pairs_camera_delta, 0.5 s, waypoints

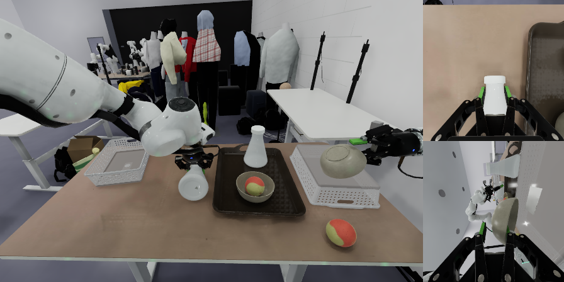R 455 25 587, -99 11 10, 14 87 47, 46. L -62 122 743, 4 65 76, 100 -4 -2, 53. Camera 496, -5 -88 -48

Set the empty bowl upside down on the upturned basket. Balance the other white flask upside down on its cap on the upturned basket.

R: position x=+4 y=+32 z=+17 rotation rx=-0.9 ry=+10.5 rz=-19.4 grip=+37 | L: position x=+0 y=+0 z=+0 grip=+21
